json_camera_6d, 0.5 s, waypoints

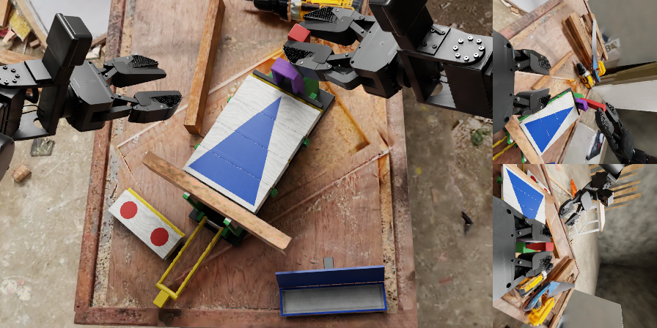R 73 -172 747, -70 -32 64, 55 -82 19, 22. L -121 -120 831, 72 -21 66, 55 75 -36, 35. Camera 849, -17 -33 -93
{"right": {"position": [0.073, -0.172, 0.747], "rotation": [-0.460, -0.481, -0.746, 0.547, -0.815, 0.189], "gripper": 0.022}, "left": {"position": [-0.121, -0.120, 0.831], "rotation": [0.423, -0.629, -0.652, 0.553, 0.749, -0.365], "gripper": 0.035}}

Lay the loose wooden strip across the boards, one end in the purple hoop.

{"right": {"position": [0.069, -0.169, 0.760], "rotation": [-0.509, -0.501, -0.700, 0.545, -0.817, 0.188], "gripper": 0.006}, "left": {"position": [-0.114, -0.122, 0.837], "rotation": [0.346, -0.713, -0.610, 0.695, 0.631, -0.344], "gripper": 0.036}}
